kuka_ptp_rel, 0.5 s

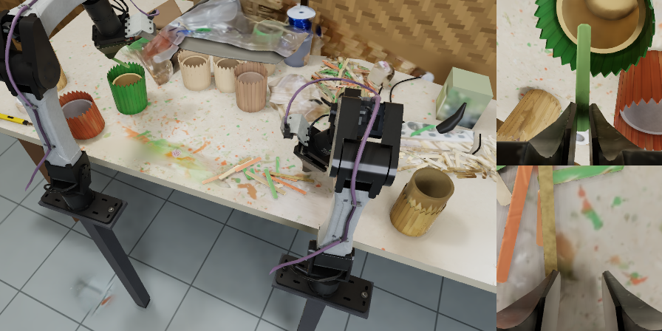R joints 8 95 54 -40 -37 -87, 288 -193 51, 4 62 -79, 99 10 13, 30. L joints 7 97 95 -72 2 71, 352 384 208, 29 0 -96, -86 -44 -26, 8. Camera -362 -270 852, 58 21 -79, 34 -94 0

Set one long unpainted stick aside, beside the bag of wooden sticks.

R: PTP_REL {A1 0.02, A2 -0.03, A3 0.09, A4 0.11, A5 0.07, A6 -0.03}
R: GRIP(29.7)
L: PTP_REL {A1 0.04, A2 -0.15, A3 -0.36, A4 0.40, A5 0.07, A6 0.01}
L: GRIP(0.0)
